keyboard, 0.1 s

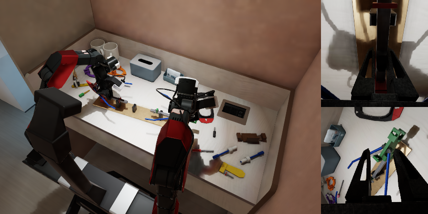R 133 649 582, 34 70 63, 19 61 -77, 28. L -250 802 783, 15 99 -5, -36 1 -93, 12. Camera 854, 0 74 67, 100 0 0

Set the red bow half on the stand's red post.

L> f3 x12
